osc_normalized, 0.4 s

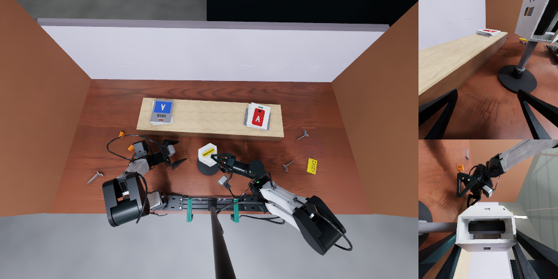R 187 4 182, 32 95 -3, 1 3 100, 74. L 248 172 90, 42 -86 -30, -90 -44 0, 98. Camera 23 32 896, 34 -1 -94, 1 -100 1

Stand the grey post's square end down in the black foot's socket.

[0.058, 0.030, -0.033, 0.000, 0.000, 0.000, -0.12, 0.000, 0.000, 0.000, 0.000, 0.000, 0.000, -0.99]
